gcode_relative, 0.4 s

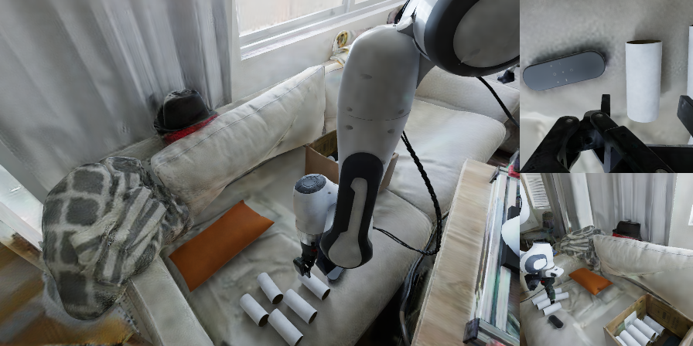R 387 191 317, -16 2 -99, 28 96 -3, 65. Camera 275 543 1071, 47 -54 -70, -79 -61 -6

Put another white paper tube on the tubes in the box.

G91 G1 X-1.0 Y1.1 Z-10.9 A-0.2 B0.1 C0.2 S65.7
